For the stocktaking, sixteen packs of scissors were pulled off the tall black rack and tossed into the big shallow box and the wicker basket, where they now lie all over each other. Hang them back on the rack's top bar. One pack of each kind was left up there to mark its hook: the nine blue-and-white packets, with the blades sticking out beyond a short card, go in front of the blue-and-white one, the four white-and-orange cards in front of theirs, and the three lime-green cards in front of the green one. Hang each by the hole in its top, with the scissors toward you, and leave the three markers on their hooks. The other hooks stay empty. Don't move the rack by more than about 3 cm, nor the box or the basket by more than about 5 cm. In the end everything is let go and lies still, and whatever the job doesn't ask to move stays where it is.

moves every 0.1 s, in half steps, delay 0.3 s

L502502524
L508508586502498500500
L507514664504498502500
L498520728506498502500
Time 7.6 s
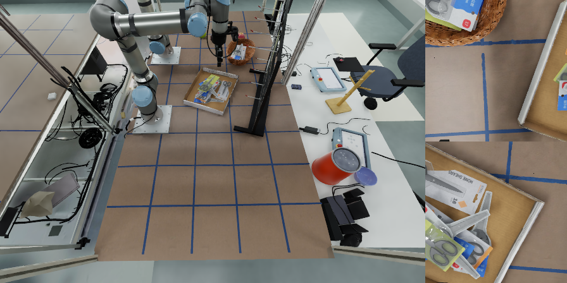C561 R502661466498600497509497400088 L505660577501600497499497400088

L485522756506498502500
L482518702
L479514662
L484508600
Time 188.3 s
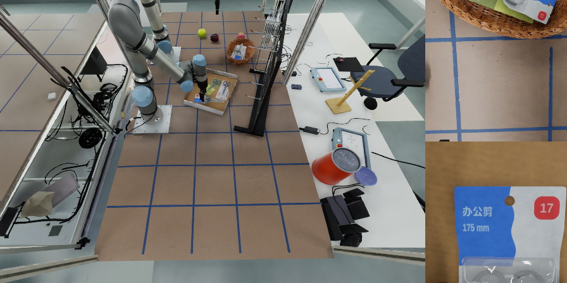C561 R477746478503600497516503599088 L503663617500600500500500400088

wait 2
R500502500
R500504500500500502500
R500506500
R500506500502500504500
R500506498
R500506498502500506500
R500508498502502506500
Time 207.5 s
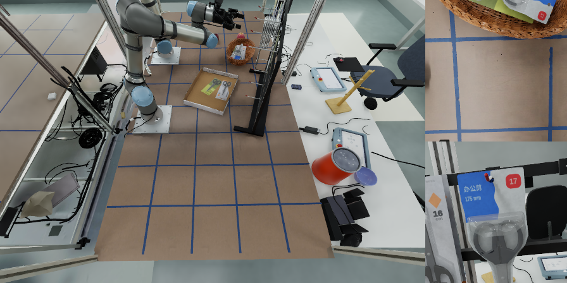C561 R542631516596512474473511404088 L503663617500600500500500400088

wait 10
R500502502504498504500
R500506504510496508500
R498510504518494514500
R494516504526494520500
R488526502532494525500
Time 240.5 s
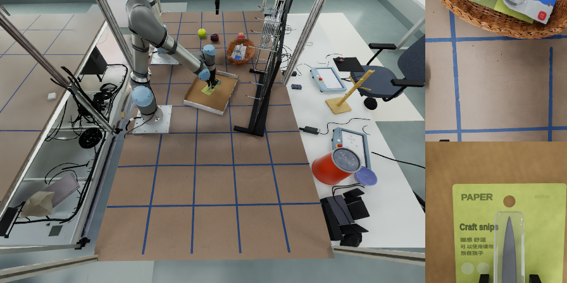C561 R490748510499600500421499562031 L503663617500600500500500400088

hold
R502498502500500500478
R502500502500500500483
R502500502502500500483
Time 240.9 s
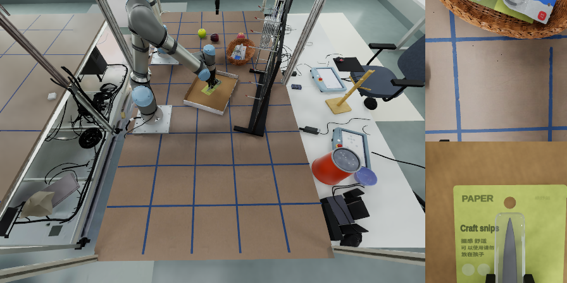C561 R490748509499600500421500562017 L503663617500600500500500400088

R500500502502500500483
hold
hold
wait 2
R500490498
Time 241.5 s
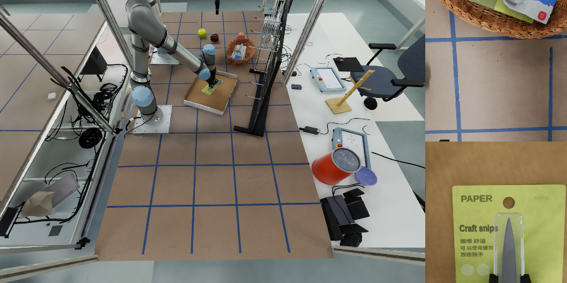C561 R490747510499600500421499562017 L503663617500600500500500400088

R500480498
R500458498
R500438500
R502422500
R502414502
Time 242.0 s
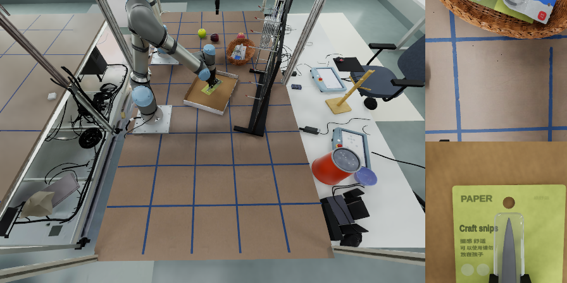C561 R490746510499600501421499562017 L503663617500600500500500400088

R502408502
R502406502
R500406502
R500404502
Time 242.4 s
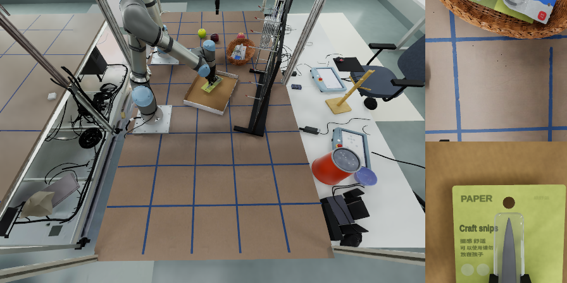C561 R490737509499600501421499562017 L503663617500600500500500400088

R500426502
R500448502
R500470502
R500484502
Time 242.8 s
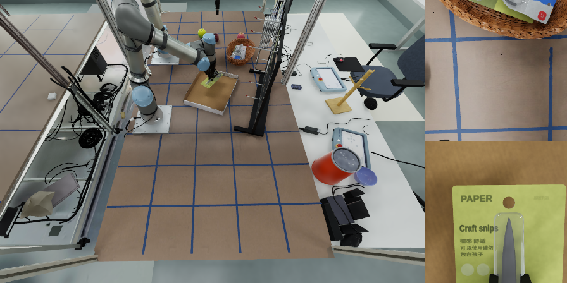C561 R490727509499600501421499562017 L503663617500600500500500400088

R500492500
hold
hold
R500504500
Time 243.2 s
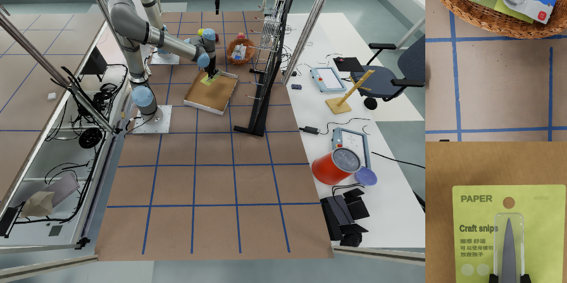C561 R490723510499600501421499562017 L503663617500600500500500400088

R500506500
R500506500
R500506500
R500506500
R500502500
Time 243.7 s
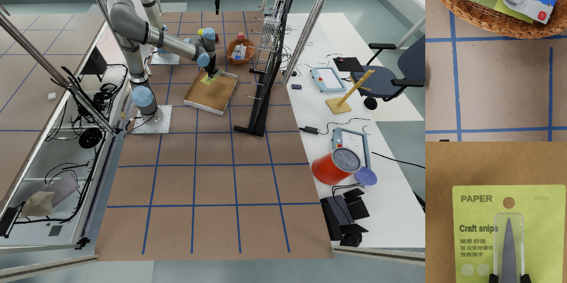C561 R490722510500600501421499562017 L503663617500600500500500400088

R500500500
hold
hold
hold
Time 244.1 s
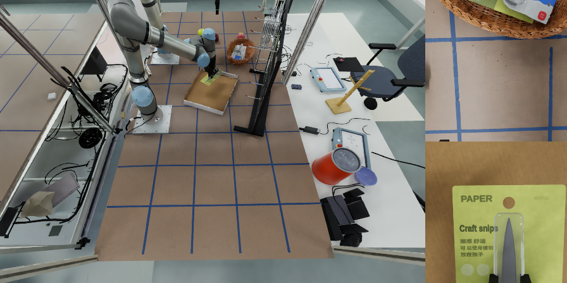C561 R490723510499600500421499562017 L503663617500600500500500400088

R508482490498490492490
R516466482496480484490
R526448472492470476490
R531434463489462470490
R535426459487456468490
R537422457485454466490
R539420455481454464490
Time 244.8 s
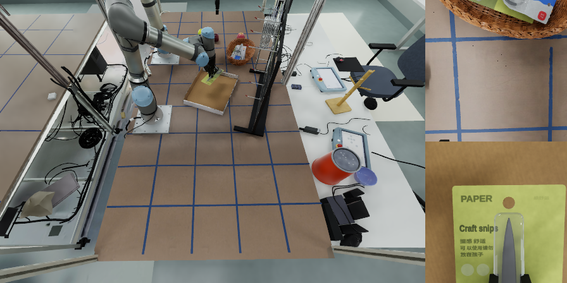C561 R492719507506600498416506555017 L503663617500600500500500400088

R539418455481454464490
R539418453477454464490
R539418453477454466490
R539416453475454466490
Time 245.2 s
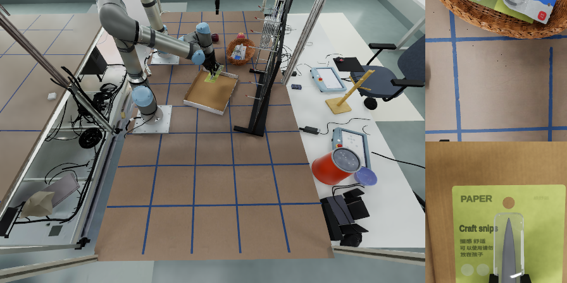C561 R497710502520598495409521537017 L503663617500600500500500400088

R539416453473454466490
R539416453471456466490
R539416453469456467490
R539416453467458469490
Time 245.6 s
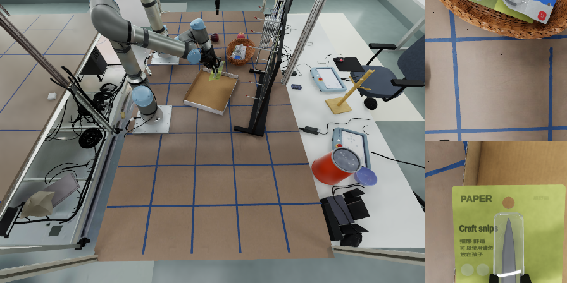C561 R502700497535593491408536516017 L503663617500600500500500400088

R539416453467460469490
R539416453465460469490
R539416453463462469490
R537416453461462469490
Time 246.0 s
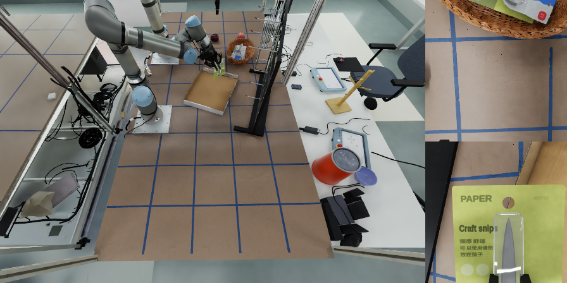C561 R506690492550586488413549494017 L503663617500600500500500400088

R537416453459464469490
R537416453459464471490
R537416453457466471490
R537416453455468471490
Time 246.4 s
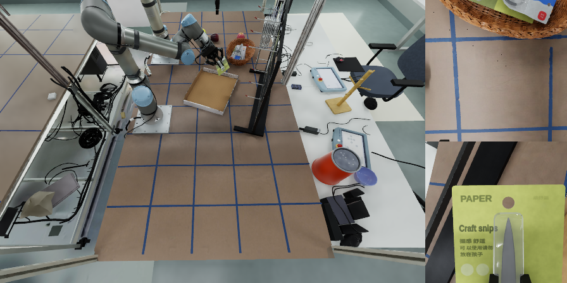C561 R511680487562577484423557473017 L503663617500600500500500400088

R537416453455468471490
R537416453453470471490
R537416453453472471490
R537416453452474473490
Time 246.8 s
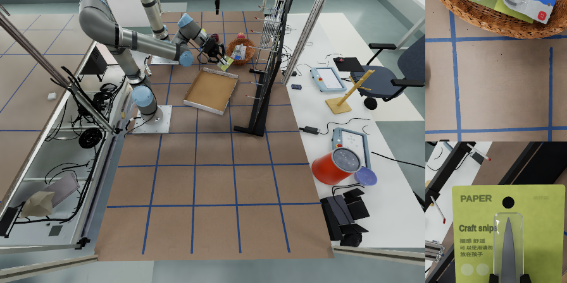C561 R516670481574565482435559452017 L503663617500600500500500400088

R537416453452476473490
R537418453450478473490
R537418453448478473490
R535418453448480473490
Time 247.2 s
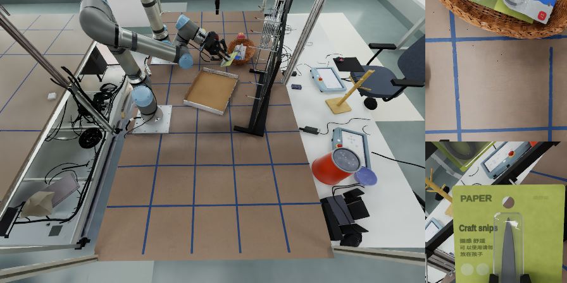C561 R520660476583552480449555434017 L503663617500600500500500400088

R535418453446482473490
R535418455446484473490
R535418455446486473490
R535416455446488475490
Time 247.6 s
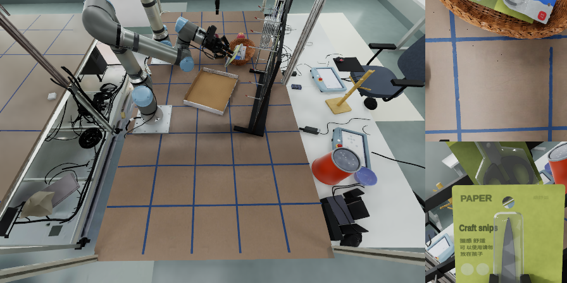C561 R525650471590538478462544419017 L503663617500600500500500400088

R537414455446490473490
R535414455444492475490
R535414455444492473490
R533420457448494475490
